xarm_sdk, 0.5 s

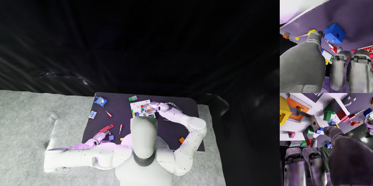R 479 -23 114, -13 48 -87, -96 -29 -2, 29, tips -40 -76 199, -36 -111 197, -18 -75 99, 1 -78 91, 19 -87 80. L 193 316 42, 12 -49 -86, 97 24 0, 52, tips -49 66 200, -47 127 200, -17 75 101, 3 76 93, 21 82 84. Camera -86 36 1324, 53 2 -85, 8 -100 2
right.set_servo_cartesian([479.0, -22.9, 114.0, -178.6, 29.9, -72.2])
right.set_gripper_position(262)
right.move_thumb(-39.8, -75.6, 199.2)
right.move_index(-35.7, -110.7, 197.2)
right.move_middle(-17.6, -74.7, 98.9)
right.move_ring(1.1, -78.3, 90.5)
right.move_little(19.3, -86.8, 80.1)
left.set_servo_cartesian([193.0, 316.2, 42.0, 179.8, 30.2, 103.6])
left.set_gripper_position(462)
left.move_thumb(-48.7, 66.5, 199.6)
left.move_index(-47.2, 127.2, 200.4)
left.move_middle(-16.6, 74.8, 100.8)
left.move_ring(2.8, 75.5, 92.7)
left.move_little(20.6, 82.5, 84.1)

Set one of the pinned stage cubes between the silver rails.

right.set_servo_cartesian([478.9, -22.8, 113.8, -178.6, 29.9, -72.2])
right.set_gripper_position(287)
right.move_thumb(-39.7, -75.9, 199.1)
right.move_index(-35.5, -110.2, 197.1)
left.set_servo_cartesian([195.8, 304.5, 23.0, 179.9, 30.2, 103.5])
left.set_gripper_position(469)
left.move_thumb(-48.4, 67.2, 199.5)
left.move_index(-46.8, 126.3, 200.3)
